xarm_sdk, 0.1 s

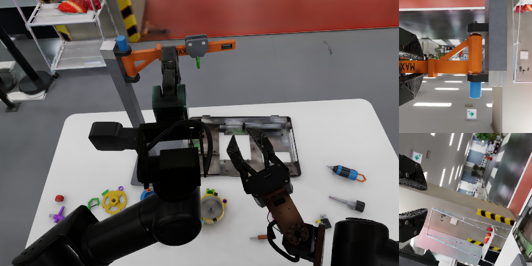R 498 -67 319, 94 31 -11, -33 90 -30, 31. L 583 75 485, 100 6 2, -2 -1 100, 20. Camera 144 -2 845, 56 5 -82, 1 -100 -5
right.set_servo_cartesian([497.8, -67.5, 318.9, -110.0, 71.4, -90.8])
right.set_gripper_position(274)
left.set_servo_cartesian([582.7, 74.8, 484.8, 89.1, -0.3, 93.5])
left.set_gripper_position(178)

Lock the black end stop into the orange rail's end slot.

right.set_servo_cartesian([489.5, -48.4, 289.7, -159.7, 76.1, -138.3])
right.set_gripper_position(277)
left.set_servo_cartesian([582.8, 74.9, 484.8, 89.1, -0.4, 93.5])
left.set_gripper_position(0)
